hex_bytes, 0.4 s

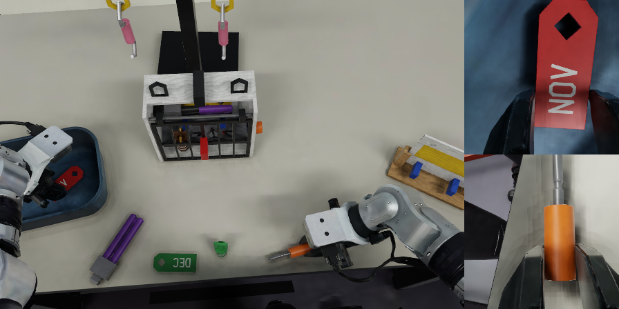R 124 691 143, -58 80 -17, -27 1 96, 17. L -309 688 246, 14 98 15, 77 -1 -63, 29. Camera 709, 0 91 41, 100 0 0

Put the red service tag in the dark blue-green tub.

7F47FC7FD800800800FFF8057FF803800800800FFF
